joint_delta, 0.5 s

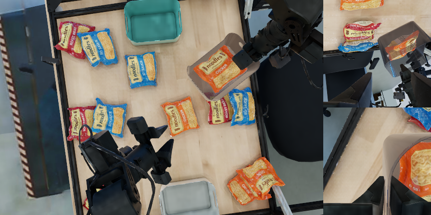R joints 44 126 123 -86 6 15, -288 -140 157, 5 9 -99, 87 49 9, 2. L joints 20 106 107 -78 46 -84, 3 59 263, -62 -37 -69, 24 -93 28, 37. Camera 9 -2 799, 0 -2 -100, -99 15 0

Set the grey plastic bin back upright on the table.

R551535503491481763498 L500500500500500500501
